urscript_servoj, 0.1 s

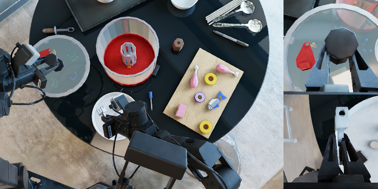R joints 60 125 -76 -18 4 7, 257 157 86, 6 78 -62, 67 -49 -56, 6. L joints 30 76 -30 -32 -52 23, 358 354 195, 72 -38 -58, -46 -89 2, 26. Camera 239 19 960, 15 6 -99, 34 -94 0
servoj([1.0389, 2.1753, -1.3350, -0.3140, 0.0759, 0.1183]) # right
rq_move(239) # right
servoj([0.5161, 1.3180, -0.5306, -0.5522, -0.9046, 0.3959]) # left
rq_move(190) # left

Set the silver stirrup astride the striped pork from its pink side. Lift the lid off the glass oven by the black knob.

servoj([1.0253, 2.1443, -1.3148, -0.3045, 0.0783, 0.1831]) # right
rq_move(255) # right
servoj([0.5537, 1.3992, -0.4980, -0.6661, -0.9610, 0.4227]) # left
rq_move(255) # left
